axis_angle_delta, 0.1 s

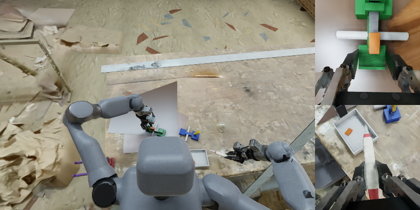R 222 -397 151, 22 45 -86, 90 -45 0, 20. L 459 58 20, -12 -32 -94, -94 35 0, 46. Camera -113 31 1141, 57 -2 -82, 0 -100 2

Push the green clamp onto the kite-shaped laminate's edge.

right position: 0.0 0.0 0.0; gripper: 0.0
left position: -0.1 0.1 1.8; rotation: 0.71 0.70 -0.04 0.2; gripper: 0.0
